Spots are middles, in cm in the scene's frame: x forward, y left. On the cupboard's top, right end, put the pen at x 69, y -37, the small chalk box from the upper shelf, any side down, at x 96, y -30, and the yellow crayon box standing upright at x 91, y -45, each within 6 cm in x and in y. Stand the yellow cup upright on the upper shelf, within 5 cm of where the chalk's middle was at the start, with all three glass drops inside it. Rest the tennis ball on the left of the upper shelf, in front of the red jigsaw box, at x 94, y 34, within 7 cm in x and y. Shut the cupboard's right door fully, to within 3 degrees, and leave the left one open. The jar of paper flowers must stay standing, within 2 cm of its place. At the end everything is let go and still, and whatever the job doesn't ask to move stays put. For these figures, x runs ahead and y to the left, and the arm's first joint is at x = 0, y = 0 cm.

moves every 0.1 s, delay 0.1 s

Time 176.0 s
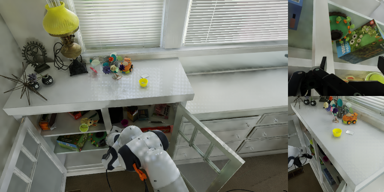C546 R432794425459576550417491445087e502669338

R529490499500492500500
R522490500500493500500
R523489504501493500500
R522488506501494500500
R526487509501494501500
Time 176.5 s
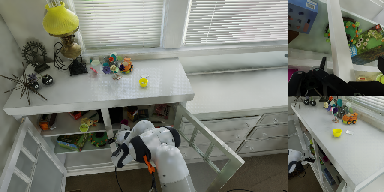C546 R446793427458577548418490444087e514666342

R519488508501494501500
R521487511501494501500
R522486514502494500500
R526485517502495500500
R518487514501495500500
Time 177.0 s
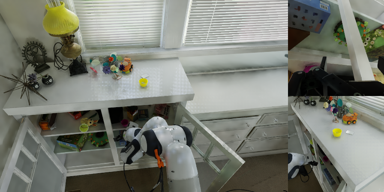C546 R459790432457577548418489444087e526664345

R520487516502495500500
R521486518502495499500
R525486522503495499500
R519488519503495499500
R520487523505496499500
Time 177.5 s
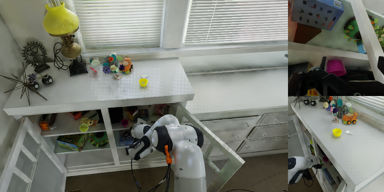C546 R472788438457575550417490445087e537664347

R521487527506496500500
R523487531508497500500
R516488529508497500500
R515490535510497501500
R510491537511497502500
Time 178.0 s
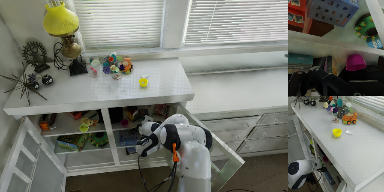C546 R485785444459574554416493446087e545664347

R509493540512497502500
R508495539512497502500
R502496532510497501500
R496497530509496501500
R492497529508496501500
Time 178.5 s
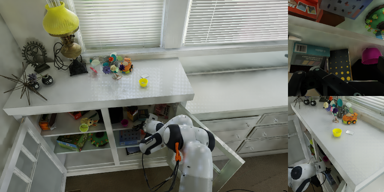C546 R491783452459569560415496447087e549668348

R491497530507496501500
R492498529507497501500
R493499527507497501500
R493499523506496500500
R492499522506496500500
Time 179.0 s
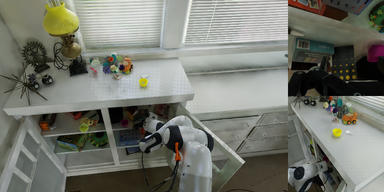C546 R491784456459567562415497447087e549671349

R491498523505496500500
R491498523505497500500
R492498521505497500500
R493499518504496500500
R493499516504496499500
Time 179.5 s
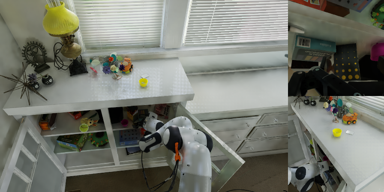C546 R491784459459565564415497447087e549674350

R493498515504496499500
R494498515503496499500
R494498514503497499500
R496498514503498499500
R499497512503499500500
